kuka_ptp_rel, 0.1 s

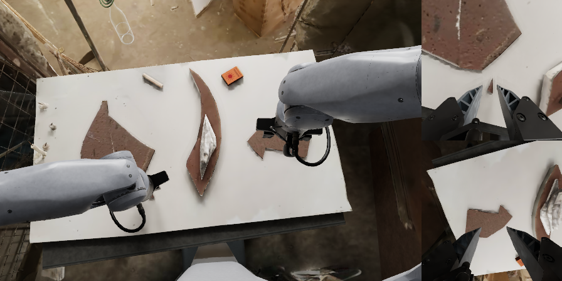R joints 30 -66 -70 -111 -1 -12 31, 328 -183 122, -2 -2 -100, 15 99 -2, 50. L joints 19 -36 32 -119 -149 -10 58, 221 165 24, 0 1 -100, 37 -93 -1, 28. Camera 149 3 847, 24 -2 -97, -6 -100 0

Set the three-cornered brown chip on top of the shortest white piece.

L: PTP_REL {A1 0.24, A2 -0.34, A3 0.02, A4 0.34, A5 0.05, A6 -0.11, A7 -0.08}
L: GRIP(25.9)
